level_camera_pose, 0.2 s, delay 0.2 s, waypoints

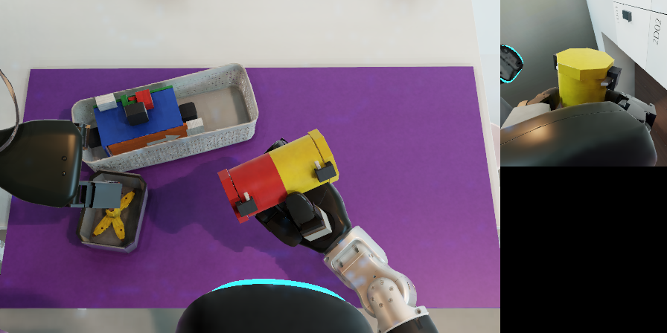R 26 649 251, -32 -94 11, -30 22 93, 54, tips -32 50 137, -33 114 128, -56 41 57. L -202 677 250, 10 97 24, 96 -2 -29, 71, tips 10 42 133, 9 125 137, 44 42 57. Camera 855, -1 93 37, 100 1 0
R506662313468406511470522593054t500500500i500500500m500500500 L449669312510597524596498471071t500500500i500500500m500500500

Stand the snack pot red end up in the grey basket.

R506662313468406512470522593010 L453669311526595518595477481077t500501500i500499500
